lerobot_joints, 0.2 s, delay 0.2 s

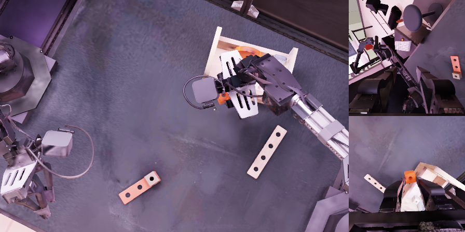R joints -27 16 4 13 62 -76, 174 -53 117, -13 20 -97, 74 67 5, 28. L joints -37 -30 39 8 29 -80, -216 172 272, -42 -67 -61, 60 29 -74, 35. Camera -109 -52 1212, 16 8 -98, 43 -91 0
{"right_j1.pos": -27.2, "right_j2.pos": 16.4, "right_j3.pos": 4.0, "right_j4.pos": 13.3, "right_j5.pos": 62.5, "right_j6.pos": -76.0, "right_grip.pos": 49, "left_j1.pos": -36.8, "left_j2.pos": -30.0, "left_j3.pos": 39.4, "left_j4.pos": 8.2, "left_j5.pos": 29.0, "left_j6.pos": -80.2, "left_grip.pos": 61}

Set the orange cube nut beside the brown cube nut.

{"right_j1.pos": -2.2, "right_j2.pos": 16.8, "right_j3.pos": 13.9, "right_j4.pos": 12.2, "right_j5.pos": 48.7, "right_j6.pos": -61.9, "right_grip.pos": 31, "left_j1.pos": -36.8, "left_j2.pos": -30.0, "left_j3.pos": 39.4, "left_j4.pos": 8.2, "left_j5.pos": 29.0, "left_j6.pos": -80.2, "left_grip.pos": 60}
